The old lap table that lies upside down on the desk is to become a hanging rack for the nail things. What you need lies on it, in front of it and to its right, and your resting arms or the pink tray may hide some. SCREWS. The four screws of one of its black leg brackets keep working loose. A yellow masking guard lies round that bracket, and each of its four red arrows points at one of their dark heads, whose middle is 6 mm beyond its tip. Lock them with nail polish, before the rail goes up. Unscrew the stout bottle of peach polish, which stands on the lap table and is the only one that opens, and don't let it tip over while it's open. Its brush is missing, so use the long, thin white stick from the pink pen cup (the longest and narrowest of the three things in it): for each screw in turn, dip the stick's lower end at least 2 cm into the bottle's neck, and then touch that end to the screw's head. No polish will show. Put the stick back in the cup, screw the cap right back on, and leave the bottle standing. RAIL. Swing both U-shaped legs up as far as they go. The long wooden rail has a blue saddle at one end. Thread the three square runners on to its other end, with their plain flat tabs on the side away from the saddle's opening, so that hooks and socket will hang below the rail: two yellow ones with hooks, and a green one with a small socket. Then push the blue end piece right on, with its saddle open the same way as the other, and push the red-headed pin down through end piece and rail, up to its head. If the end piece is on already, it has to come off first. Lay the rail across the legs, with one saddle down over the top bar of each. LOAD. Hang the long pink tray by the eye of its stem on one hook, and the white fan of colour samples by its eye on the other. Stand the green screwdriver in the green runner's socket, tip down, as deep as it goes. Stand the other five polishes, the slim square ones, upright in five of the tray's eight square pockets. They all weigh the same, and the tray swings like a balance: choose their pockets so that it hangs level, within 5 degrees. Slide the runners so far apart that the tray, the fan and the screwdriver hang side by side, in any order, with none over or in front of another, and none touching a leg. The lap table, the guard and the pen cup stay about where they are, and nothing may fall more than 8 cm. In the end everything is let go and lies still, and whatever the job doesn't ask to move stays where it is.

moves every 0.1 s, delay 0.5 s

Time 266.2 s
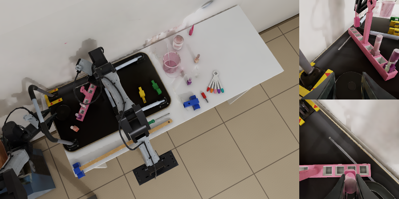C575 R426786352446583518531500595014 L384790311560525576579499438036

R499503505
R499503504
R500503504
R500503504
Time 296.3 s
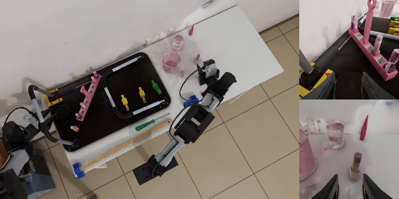C575 R561793373465530589592494538032 L384790311560525576579499438036

R500515505496500505500
R499514504496500505500
R498514503496500504500
R498514503496500504500
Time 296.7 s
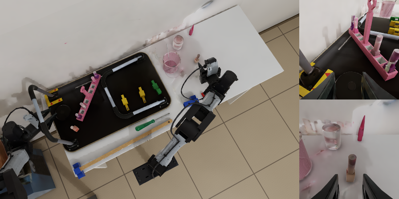C575 R563792375465529589592494538032 L384790311560525576579499438036

R499513503497500504500
R499512502497500504500
R499507501498501503500
hold
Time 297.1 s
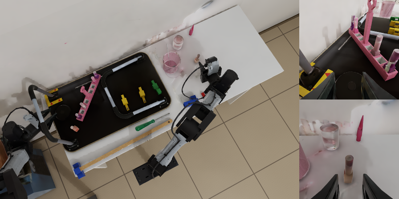C575 R563793376465530589592495538032 L384790311560525576579499438036

R500498501
R501498501
R501498500
R501498500
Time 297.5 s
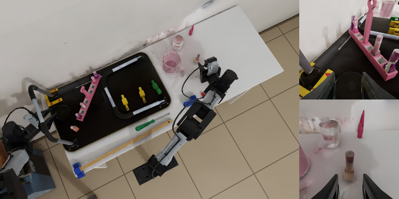C575 R563797376464531588593499538032 L384790311560525576579499438036

R501498500
R501498500
hold
hold
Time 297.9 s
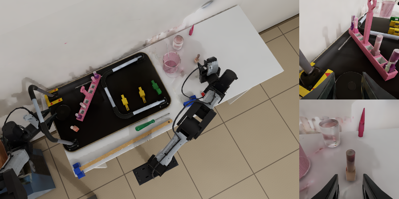C575 R563797376464531588593500538032 L384790311560525576579499438036

hold
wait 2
R496502507
R494504514
R492505518
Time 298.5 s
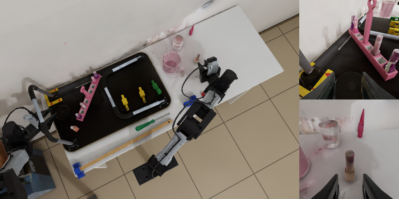C575 R563796377465531588593499537032 L384790311560525576579499438036

R495506516
R498508513
R500508511
R500507512
R498506513
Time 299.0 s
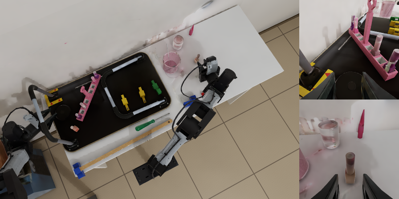C575 R561796379464531588593499538032 L384790311560525576579499438036

R498506513
R498506512
R499507511
R500506508
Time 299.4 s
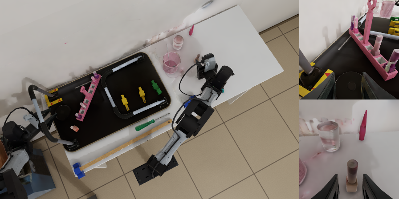C575 R560798382465531588593499538032 L384790311560525576579499438036

R501505506
R502504504
R502504504
R501504503
